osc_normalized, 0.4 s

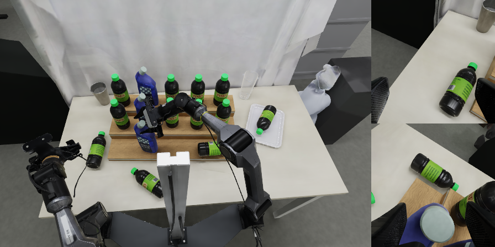R 332 132 251, -5 83 -55, 85 33 41, 61. L 212 417 293, 68 41 -61, 49 -87 -3, 90. Camera -159 -22 976, 56 -4 -83, -6 -100 0

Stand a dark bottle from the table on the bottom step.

[-0.006, -0.021, 0.018, 0.000, 0.000, 0.000, -0.24, -0.009, -0.015, -0.022, -0.038, 0.023, 0.009, -0.80]
